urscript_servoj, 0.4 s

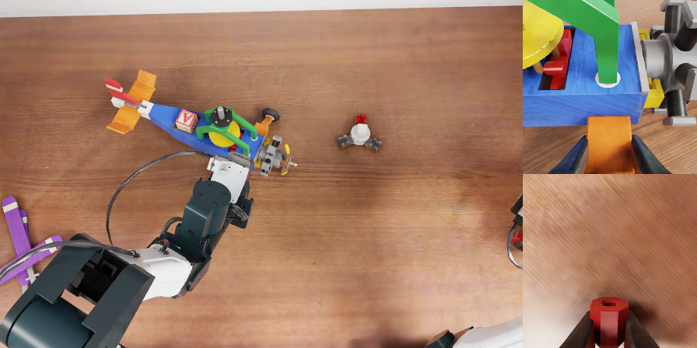R joints -56 110 62 -47 -20 -102, 215 -462 15, 24 26 -94, 72 -70 -1, 19. L joints -32 98 24 43 -7 -3, 341 57 62, 79 -35 -51, -41 -91 -1, 26. Camera 24 20 904, 36 0 -93, -3 -100 -1
servoj([-0.9761, 1.9205, 1.0827, -0.8145, -0.3456, -1.7850]) # right
rq_move(204) # right
servoj([-0.5658, 1.7067, 0.4201, 0.7532, -0.1293, -0.0588]) # left
rq_move(186) # left

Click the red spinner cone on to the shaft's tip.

servoj([-0.9613, 1.8684, 1.0995, -0.8771, -0.3514, -1.7710]) # right
rq_move(254) # right
rq_move(255) # left
